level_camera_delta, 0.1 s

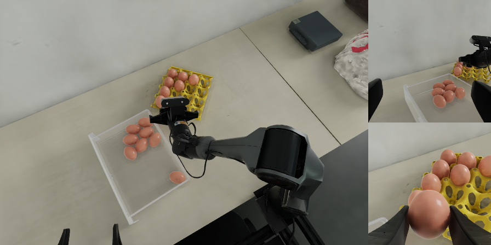R -59 637 332, -26 49 83, 96 19 19, 42. L -216 508 -57, -8 1 100, 99 11 8, 99. Camera 755, -1 92 39, 100 1 0

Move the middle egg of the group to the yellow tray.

R518495536513513480494 L500500500500500500500
